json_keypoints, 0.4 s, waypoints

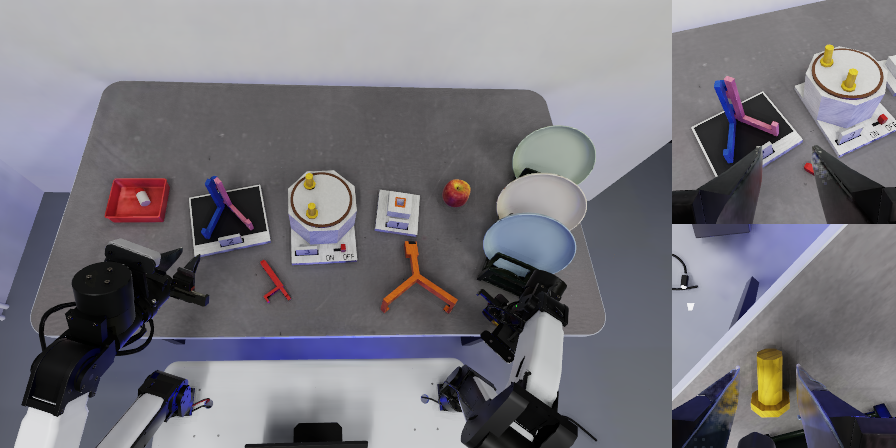R 158 -422 37, 10 -11 -99, 74 67 0, 34. L 222 221 308, 77 -28 -57, -35 -94 0, 31. Camera -1 -6 942, 41 -4 -91, -2 -100 3
{"right": {"points": [145.8, -408.7, 155.3, 137.8, -440.1, 36.7, 177.5, -404.1, 36.6]}, "left": {"points": [129.8, 255.1, 377.1, 213.3, 197.2, 308.4, 231.0, 244.8, 308.5]}}

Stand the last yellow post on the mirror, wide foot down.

{"right": {"points": [150.9, -413.1, 131.4, 143.2, -445.3, 12.9, 183.8, -408.9, 12.9]}, "left": {"points": [130.3, 255.0, 377.8, 213.2, 197.1, 308.4, 231.0, 245.1, 308.4]}}
